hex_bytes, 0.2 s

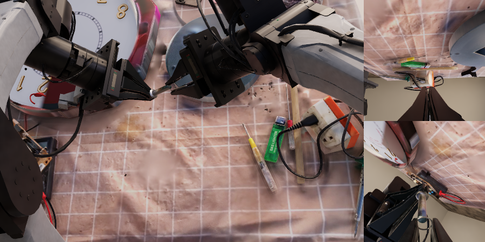R -120 534 322, -81 59 8, 34 57 -75, 13. L -180 569 330, 64 76 -6, 9 1 100, 3. Camera 692, -19 88 43, 98 21 0

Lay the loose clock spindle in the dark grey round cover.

8077FA807800800800FFF800800800800800800FFF
